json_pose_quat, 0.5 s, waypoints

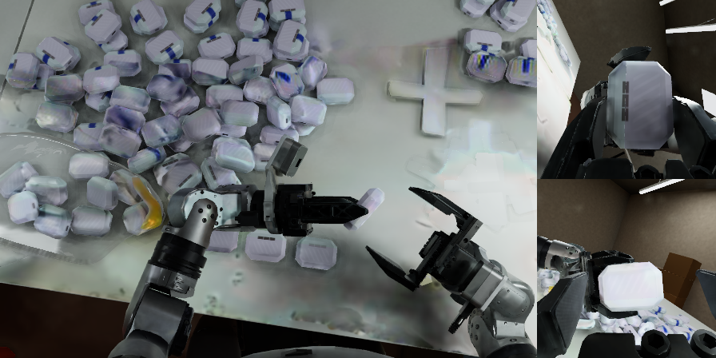R 185 -139 175, 51 78 35, 71 -62 35, 79. L 207 -104 159, -15 -94 31, -26 34 90, 43. Camera 83 15 732, 28 -2 -96, -8 -100 0
{"right": {"position": [0.185, -0.139, 0.175], "rotation": [0.249, -0.439, -0.361, -0.784], "gripper": 0.079}, "left": {"position": [0.207, -0.104, 0.159], "rotation": [0.805, 0.572, -0.140, 0.064], "gripper": 0.043}}

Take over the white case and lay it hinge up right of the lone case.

{"right": {"position": [0.181, -0.158, 0.179], "rotation": [0.245, -0.477, -0.342, -0.772], "gripper": 0.080}, "left": {"position": [0.199, -0.109, 0.127], "rotation": [0.717, 0.625, -0.282, 0.125], "gripper": 0.000}}
